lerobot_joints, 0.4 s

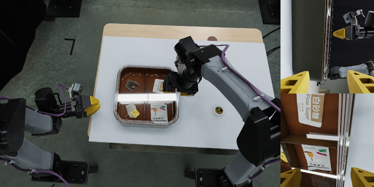R joints 26 110 89 -66 -15 27, 314 -113 100, -8 24 -97, -3 -97 -24, 56. L joints 10 102 15 53 81 -58, 254 189 80, 30 -95 -9, 7 -7 99, 42. Camera 40 9 800, 35 2 -94, 5 -100 0
{"right_j1.pos": 25.6, "right_j2.pos": 110.0, "right_j3.pos": 88.5, "right_j4.pos": -66.4, "right_j5.pos": -14.6, "right_j6.pos": 27.1, "right_grip.pos": 60, "left_j1.pos": 10.5, "left_j2.pos": 102.2, "left_j3.pos": 14.7, "left_j4.pos": 52.6, "left_j5.pos": 80.9, "left_j6.pos": -58.1, "left_grip.pos": 45}

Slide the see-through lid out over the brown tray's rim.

{"right_j1.pos": 24.6, "right_j2.pos": 114.8, "right_j3.pos": 89.1, "right_j4.pos": -67.6, "right_j5.pos": -14.5, "right_j6.pos": 27.1, "right_grip.pos": 61, "left_j1.pos": 8.5, "left_j2.pos": 105.1, "left_j3.pos": 13.8, "left_j4.pos": 63.8, "left_j5.pos": 76.9, "left_j6.pos": -64.0, "left_grip.pos": 45}
